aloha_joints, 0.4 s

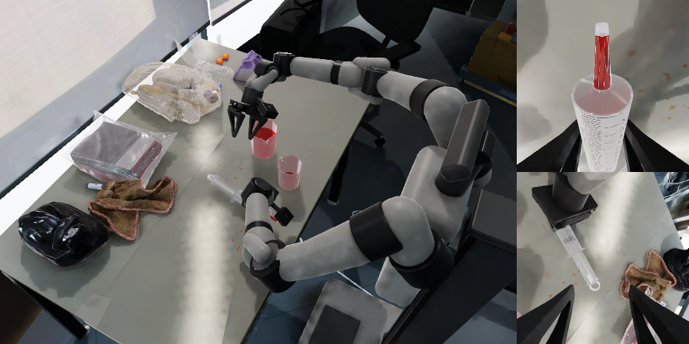R joints -51 34 -35 -58 4 -59 -81, 524 -127 235, -7 66 -75, 54 65 53, 54. L joints -50 19 -74 -84 -69 -29 -50, 437 -42 28, 26 -14 -96, 18 98 -10, 37. Camera 72 598 1168, 30 -53 -79, -88 -47 -1
[-0.875, 0.338, -1.298, -1.462, -1.204, -0.498, -0.871, 0.41, -0.891, 0.601, -0.617, -1.010, 0.066, -1.023, -1.414, 0.60]

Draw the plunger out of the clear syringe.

[-0.862, 0.327, -1.297, -1.448, -1.220, -0.494, -0.857, 0.00, -0.888, 0.593, -0.609, -1.000, 0.066, -1.040, -1.419, 0.61]
